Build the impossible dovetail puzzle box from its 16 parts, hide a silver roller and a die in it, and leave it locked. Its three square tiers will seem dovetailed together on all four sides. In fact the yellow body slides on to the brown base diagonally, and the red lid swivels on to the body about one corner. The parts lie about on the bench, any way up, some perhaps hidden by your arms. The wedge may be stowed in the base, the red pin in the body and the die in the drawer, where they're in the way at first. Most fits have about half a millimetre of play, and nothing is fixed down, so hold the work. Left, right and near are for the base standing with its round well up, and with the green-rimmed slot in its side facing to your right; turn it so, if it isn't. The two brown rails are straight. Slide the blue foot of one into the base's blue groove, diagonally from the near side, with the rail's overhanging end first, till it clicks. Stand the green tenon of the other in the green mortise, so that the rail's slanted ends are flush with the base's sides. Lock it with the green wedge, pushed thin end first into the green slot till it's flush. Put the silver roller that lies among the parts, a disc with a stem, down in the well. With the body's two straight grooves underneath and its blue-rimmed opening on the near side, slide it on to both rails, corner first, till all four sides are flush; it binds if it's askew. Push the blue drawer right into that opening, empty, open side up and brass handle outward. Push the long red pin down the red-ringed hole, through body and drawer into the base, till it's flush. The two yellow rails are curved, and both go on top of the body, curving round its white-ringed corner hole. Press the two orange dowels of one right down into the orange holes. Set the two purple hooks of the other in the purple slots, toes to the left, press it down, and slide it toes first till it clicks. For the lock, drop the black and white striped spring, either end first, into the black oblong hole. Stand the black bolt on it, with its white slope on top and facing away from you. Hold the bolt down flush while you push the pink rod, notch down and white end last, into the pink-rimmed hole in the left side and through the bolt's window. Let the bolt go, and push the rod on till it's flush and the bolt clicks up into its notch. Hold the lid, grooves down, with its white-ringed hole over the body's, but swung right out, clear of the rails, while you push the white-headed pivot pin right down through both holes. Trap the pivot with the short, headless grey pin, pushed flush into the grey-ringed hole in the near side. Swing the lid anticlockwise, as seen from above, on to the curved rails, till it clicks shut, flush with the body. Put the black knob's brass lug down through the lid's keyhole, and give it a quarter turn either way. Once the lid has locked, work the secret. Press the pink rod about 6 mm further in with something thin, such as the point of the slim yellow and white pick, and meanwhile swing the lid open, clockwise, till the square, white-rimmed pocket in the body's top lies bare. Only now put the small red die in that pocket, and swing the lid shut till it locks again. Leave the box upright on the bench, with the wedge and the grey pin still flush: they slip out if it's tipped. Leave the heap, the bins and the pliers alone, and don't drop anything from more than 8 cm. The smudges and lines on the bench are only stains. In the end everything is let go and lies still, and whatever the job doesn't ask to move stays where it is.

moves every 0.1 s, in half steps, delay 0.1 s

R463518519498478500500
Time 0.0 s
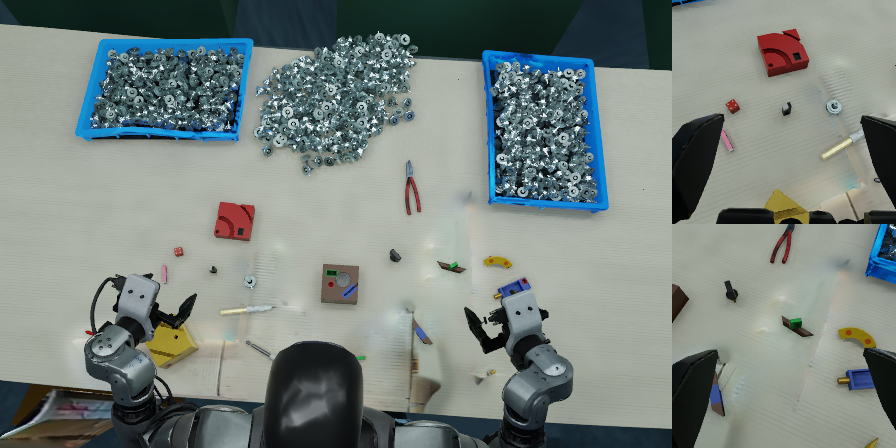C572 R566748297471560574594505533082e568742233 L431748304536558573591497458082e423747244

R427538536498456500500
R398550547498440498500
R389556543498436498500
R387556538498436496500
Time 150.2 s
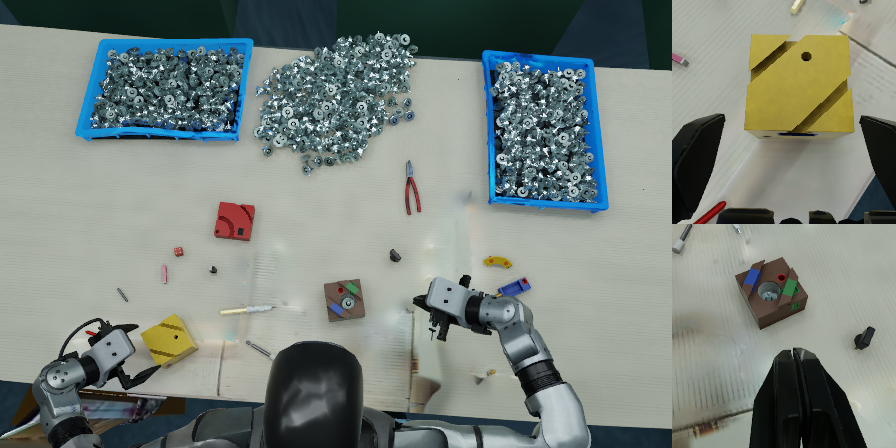C572 R535756298427564525533500594000e577711242 L415774281559570540554502416081e416724230

L527530508
L521526508
L519526508
L512520503
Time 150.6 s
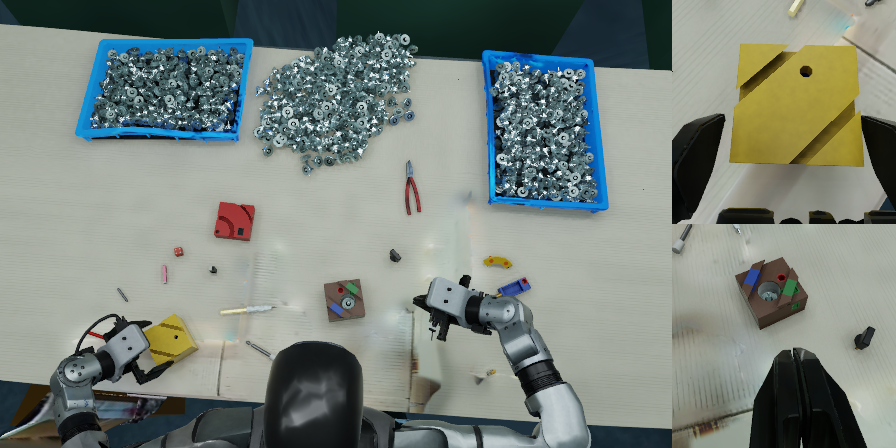C572 R535756298427564525533500594000e577711242 L420778283559570539554501416081e416725230

L512518501
L510516503
L512518505
L508514501
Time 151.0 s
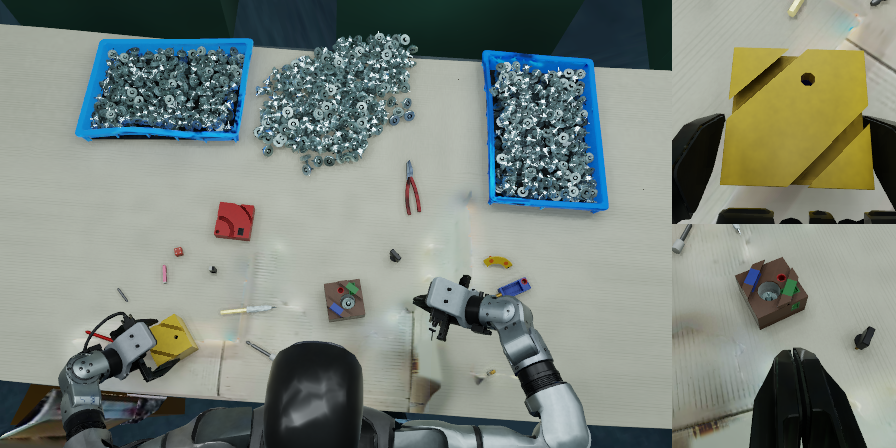C572 R535756298427564525533500594000e577711242 L422781284559570539554501416081e416727231

L508512499
L508512501
L510512503
L510514503
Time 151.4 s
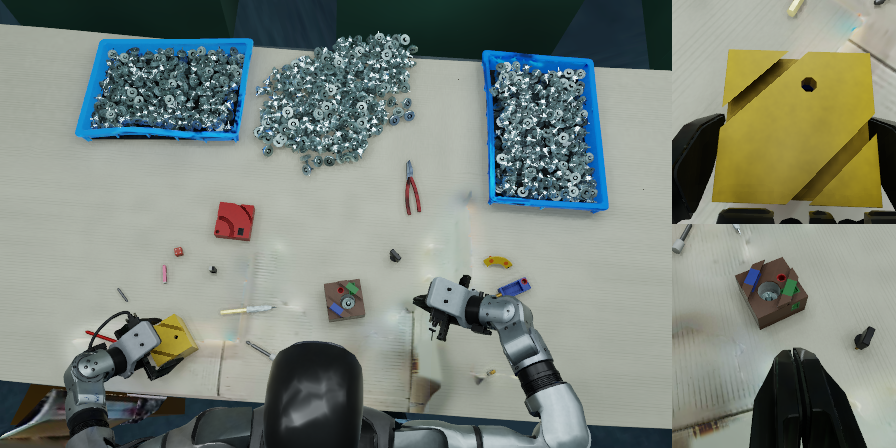C572 R535756298427564525533500594000e577711242 L423782285559571539554501416081e416728231

L508512501
L504508500
L502504498
hold
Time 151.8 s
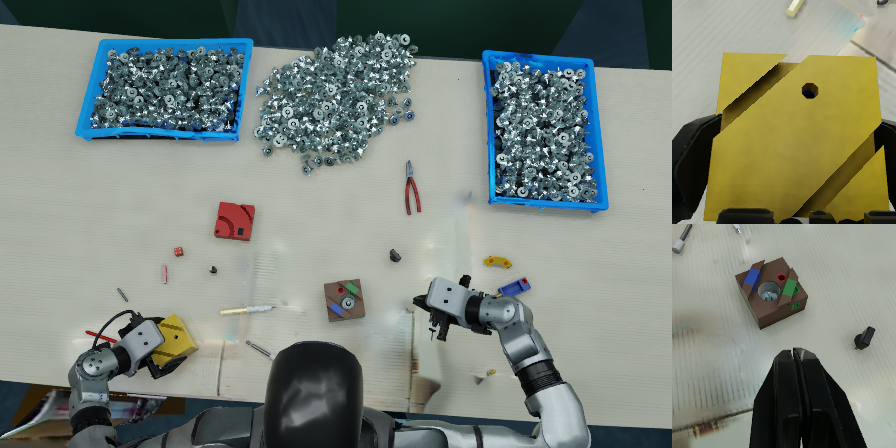C572 R535756298427564525533500594000e577711242 L424784285559571539554501416081e416728232

hold
hold
hold
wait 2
L500502500500502500460
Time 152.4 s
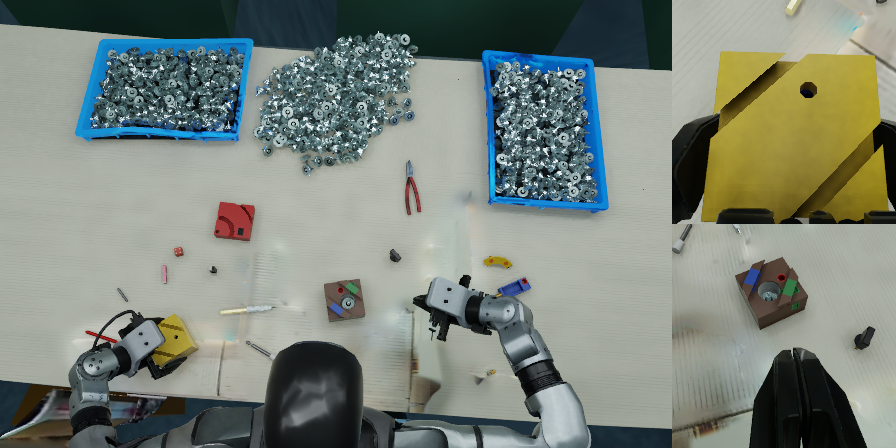C572 R535756298427564525533500594000e577711242 L424784285559571538554500416081e416729232

L500500500500502500460
L500500500500500500460
L500500500500500500460
L500500500500500500460
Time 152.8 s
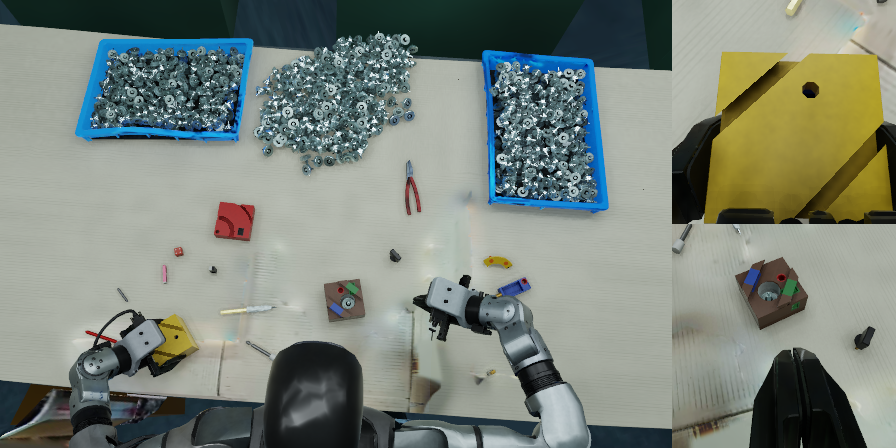C572 R535756298427564525533500594000e577711242 L424784285559571538554501416072e416728232

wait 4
R475506492521500512540 L508478499
R449512486542500523540 L514454501500500498490
R424498478559498535540 L549438508484502473490
R414480481565498539540 L580430525474504450490
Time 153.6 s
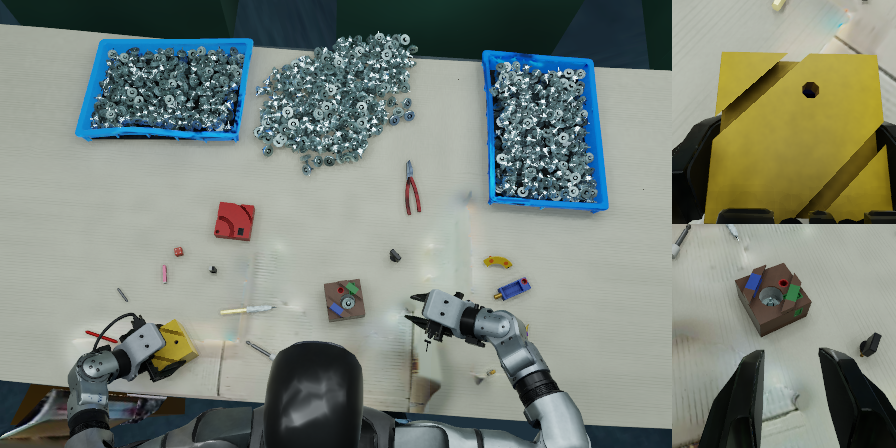C572 R529759295422551537536489593043e577716237 L426780283561572534553494416072e415725232

R419468471564500541539 L604436523460506435490
R421464463560500541525 L613446511452504432490
R426458452556502543509 L617452506448504430490
R427454448554502544500 L617452504446504430490
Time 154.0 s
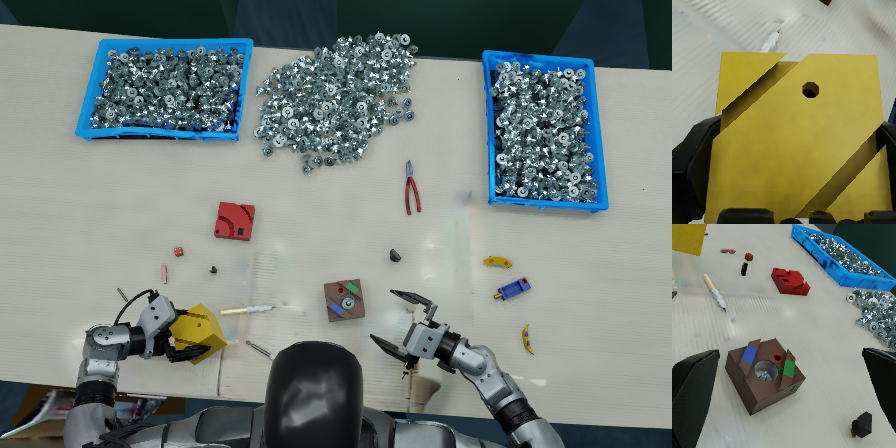C572 R519754292416519551544468584081e575727230 L442771288582554518543461418072e414724239

R450468458535500529500 L615454502444506430490
R474486474515496513500 L614456498442508431490
R489498485 L612456497442508431490
R491498491 L610454499442508433490
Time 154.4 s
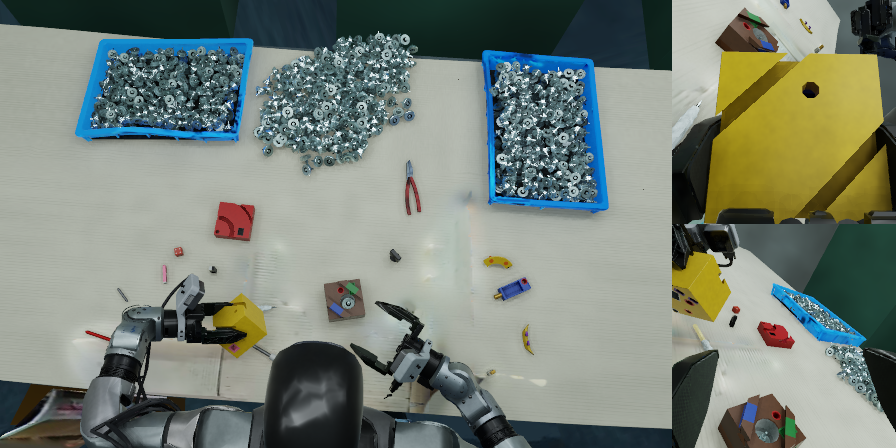C572 R512750288415497553550458576081e570736225 L462763290598520504517427434072e416731248

R493498491 L607450505444508434490
R493498491 L607448509446508432490
R493498491 L605448511448508432490
R493498491 L605446513448508432490
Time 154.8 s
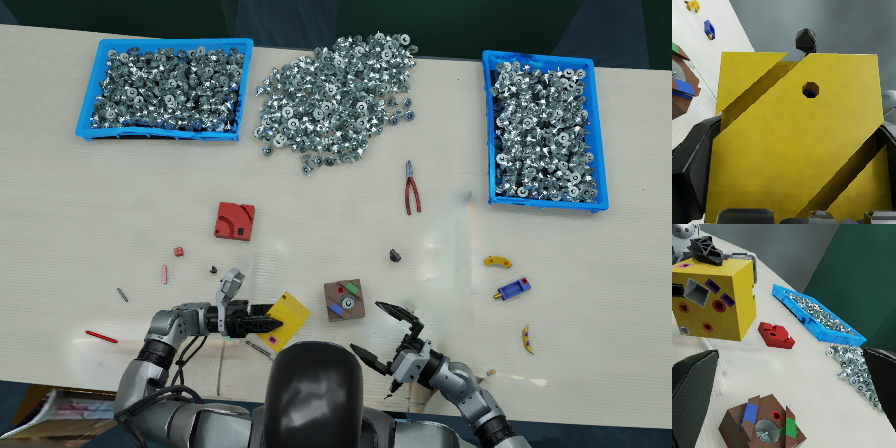C572 R512750288415497553549458576081e570736225 L482756291598481500482409461072e423744255

R493498491 L590450515457508439490
R493498493 L577454512463508447490e579558511
R494498497 L553466510475506462490e564542503
R496498496 L537468507484504471490
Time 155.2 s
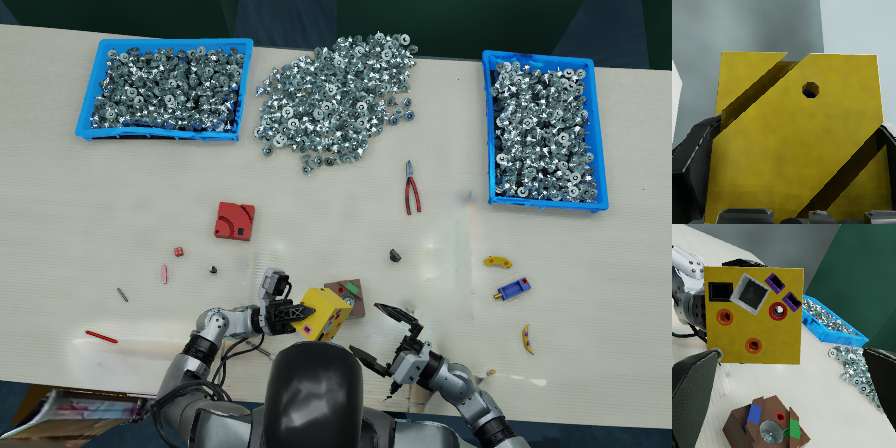C572 R511750287415497553549459577081e570736224 L498750293587451506452414486072e435755258

R496498496 L517478507493502485490
R498498496 L514476503495502484490
R498498498 L508478501499502488490
L504480502501502490490
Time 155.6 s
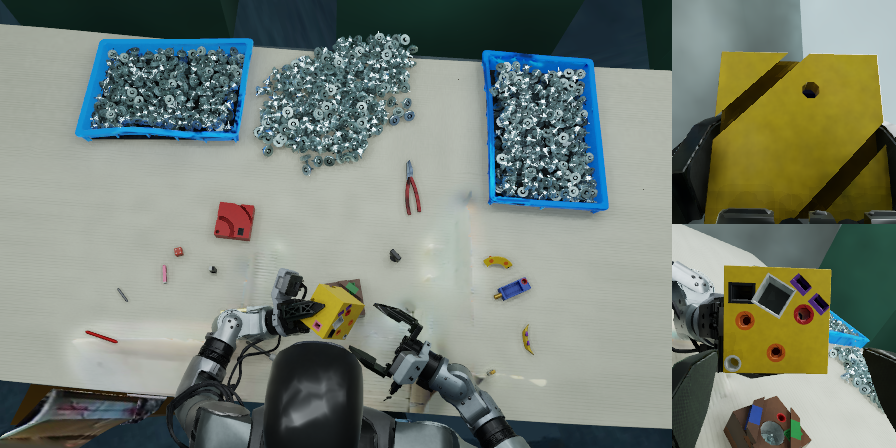C572 R511750287415497553549459577081e570736224 L501749294583445510446416493072e441758258

L502482500503502492490
L502482500503502492490
L502480498503502492490
L504480498503504492490
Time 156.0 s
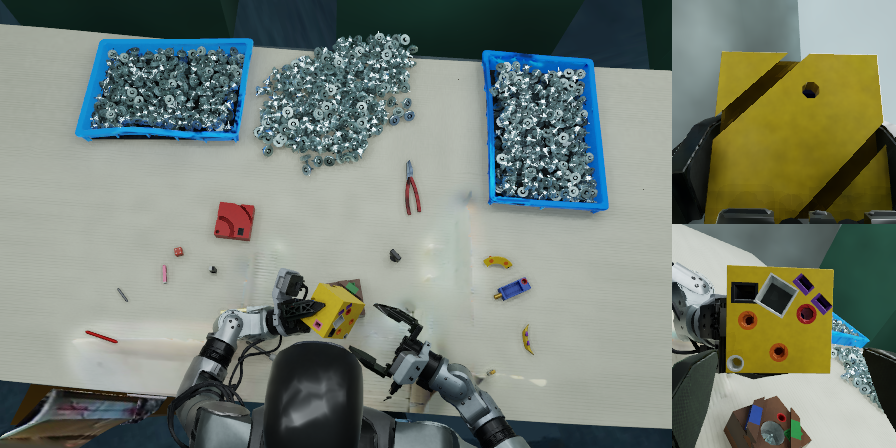C572 R511750287415496552549459577081e570736224 L501749294583445511445417493072e441758258

L504480498503504492490
L504480498503504492490
L502480498503502492490
L502480498503502492490
L502482498503502494490
L502486498503502494490
L502486498504502496490
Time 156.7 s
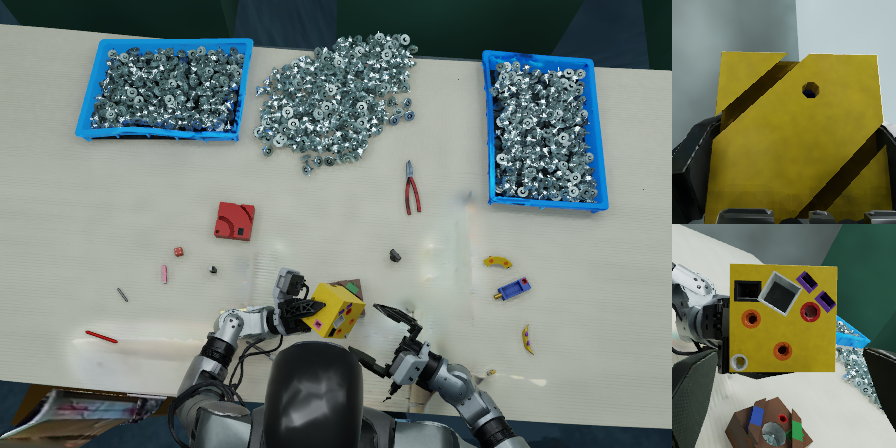C572 R511749286415496552549460577081e570736224 L501748294582444510444417493072e441758258

L502486498504502496490
L502488498
L502488500504502496490
L502488500504502496490
L502488498e510504499
L502490498e510504497
L500490500
L500492500
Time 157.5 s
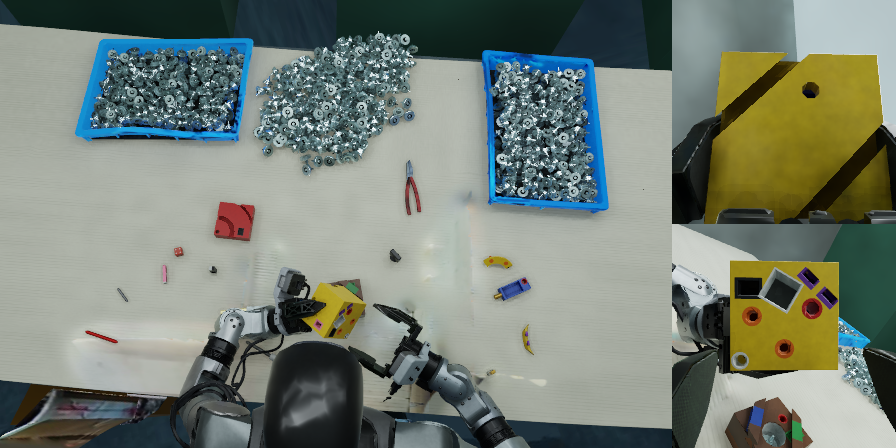C572 R511749286415496552549460577081e570736224 L501748294582443509444418493072e442759258

L502492498
L502492498
L502490498
L502490500
R496502502 L502490500
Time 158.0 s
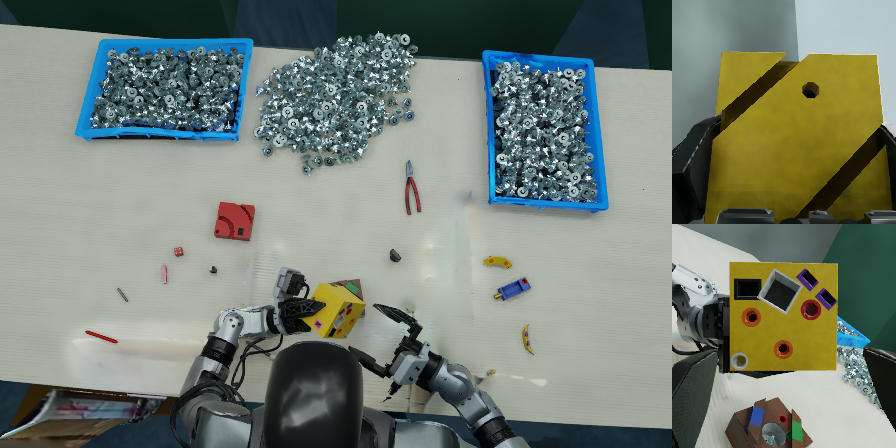C572 R511749286415496552549460577081e570736224 L501748294582444509444417493072e442759258

R492506505500498502500 L502490498
R490508505 L502490498
R490514505500498500500 L500490498
R490514503500496500500 L500490498
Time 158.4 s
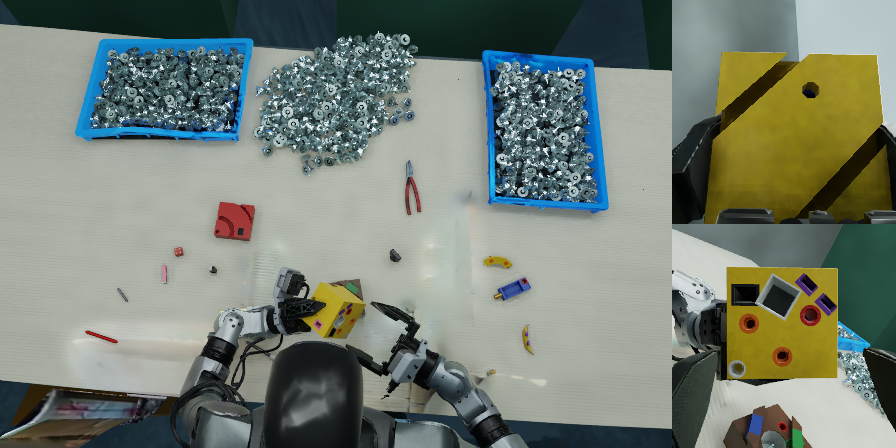C572 R510749287415493552550460577081e569737225 L501748294582444509444417493072e442759258

R492514503 L502490498
R496510500 L502490498
R498508500 L502490498
R498506500 L502490498
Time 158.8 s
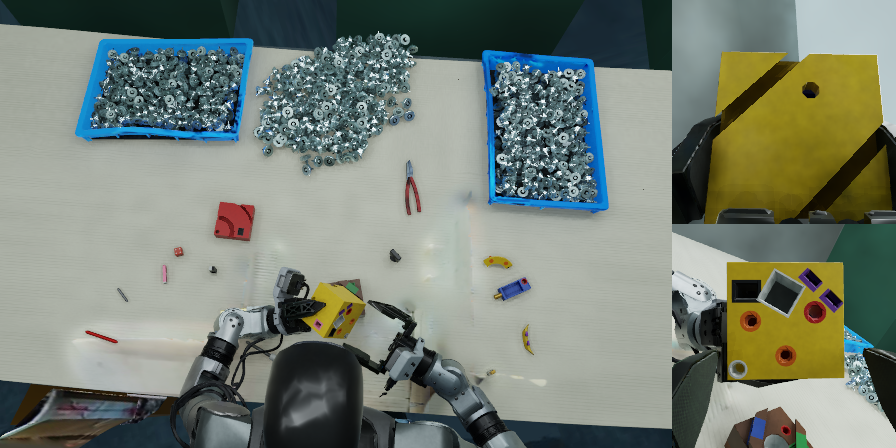C572 R509750288414493551550461578081e569739226 L501748294582444509444417493072e442759258

R500506498 L502490498
R500506498 L500490500
R500506498 L500492500
R500506500 L500494500
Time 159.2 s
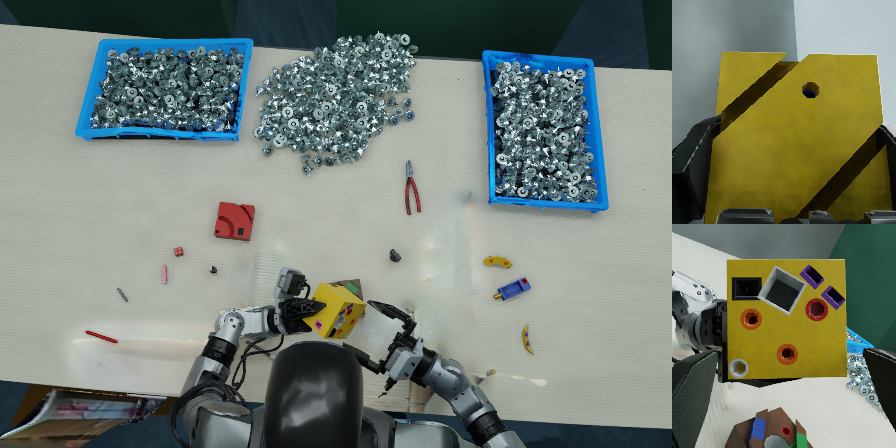C572 R508750288414492551549461578081e569739226 L502748294582443509444418493072e442759258

R500506500 L500494500
R500506498 L500494500
R500504498 L498496500
R500504498 L498496502
R500504498 L498496502
R500504498
R500504498
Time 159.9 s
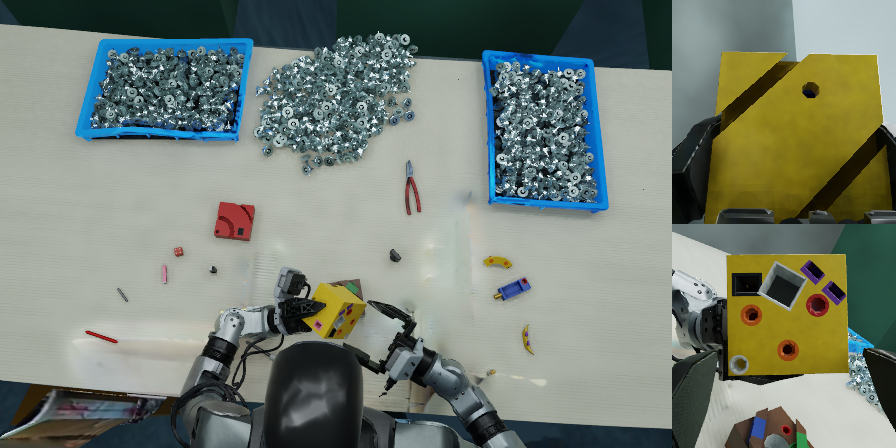C572 R509750288414493551549461578081e569739226 L502747294581443509443418492072e442759258

R500504498
R500504498
hold
hold
hold
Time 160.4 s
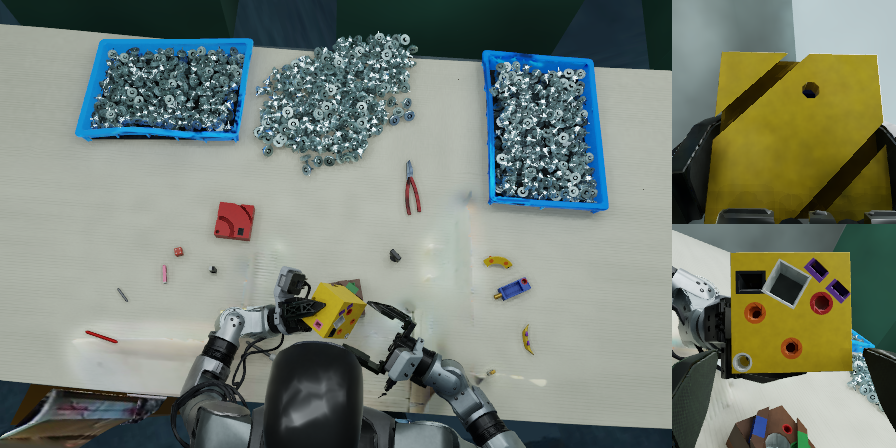C572 R508751288414493551549461578081e569739226 L502747294581442508443418492072e442759258

R496498502502500496500
R494494504501500494500
R491492507
R491494509
R485496511
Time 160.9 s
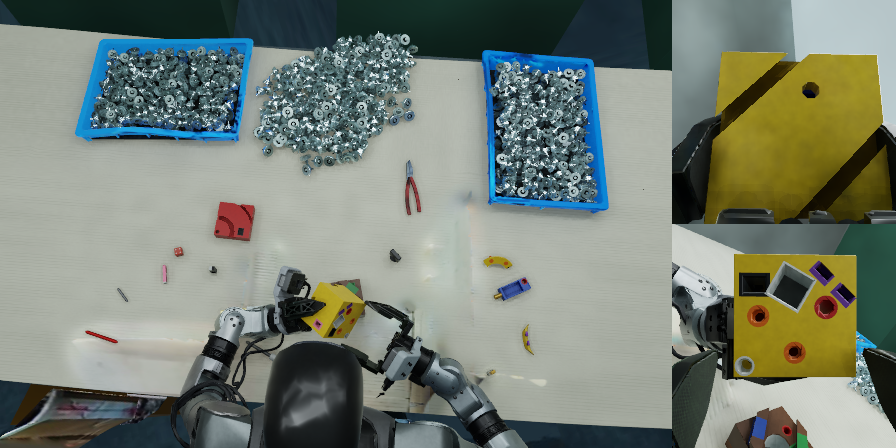C572 R507750288414495550547459578081e569739227 L501747294581442508443418492072e442759258

R479498514
R471498516
R469498517
R469498517
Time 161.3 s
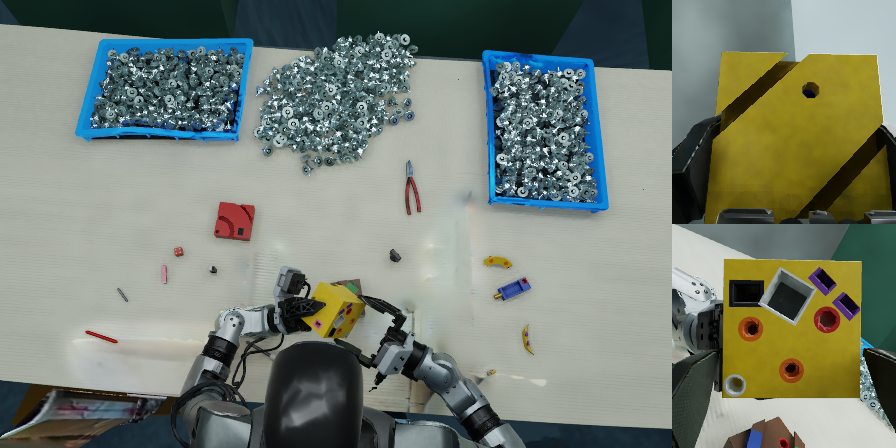C572 R504750291414495550547458578081e568741229 L501747294581442508443418492072e442759258

R471500514
R477500512
R485500507
R486498505
